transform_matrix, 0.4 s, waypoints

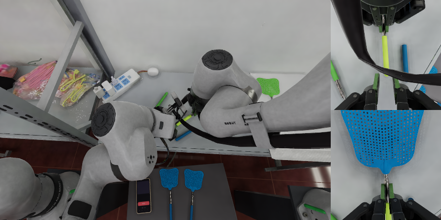R 345 -25 36, 4 0 -100, -79 -61 -3, 9. L 269 76 80, 30 -39 -87, -81 -59 -2, 27. Camera 66 71 654, 42 6 -91, 7 -100 -3
right matrix: 0.606 -0.794 0.043 0.345 -0.795 -0.607 0.001 -0.025 0.025 -0.035 -0.999 0.036; gripper: 0.009
left matrix: 0.503 -0.809 0.304 0.269 -0.706 -0.588 -0.395 0.076 0.498 -0.016 -0.867 0.080; gripper: 0.027

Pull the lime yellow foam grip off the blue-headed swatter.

right matrix: 0.574 -0.819 0.019 0.338 -0.818 -0.574 -0.027 -0.017 0.033 0.000 -0.999 0.036; gripper: 0.000
left matrix: 0.505 -0.815 0.284 0.280 -0.710 -0.580 -0.400 0.073 0.490 0.001 -0.872 0.080
